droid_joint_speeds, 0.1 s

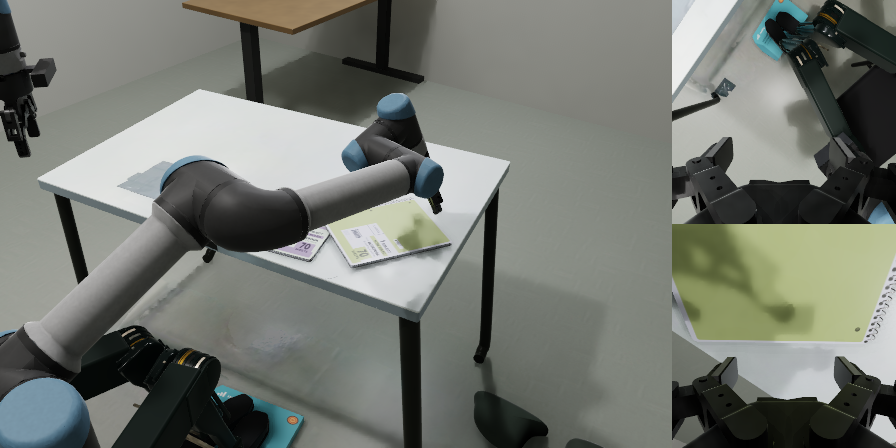R joints -192 -26 34 -118 -97 -161, 952 -341 66, 32 -20 -93, 53 85 0, 85. L joints -204 -116 109 -83 -91 19, 330 249 303, -1 -2 -100, -67 -74 2, 85. Camera -187 -901 877, 66 49 -58, 59 -81 0

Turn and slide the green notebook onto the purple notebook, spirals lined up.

[-0.05, 0.02, -0.01, -0.04, 0.01, -0.04, 0.00, 0.00, 0.00, 0.00, 0.00, 0.00, 0.00, 0.00]
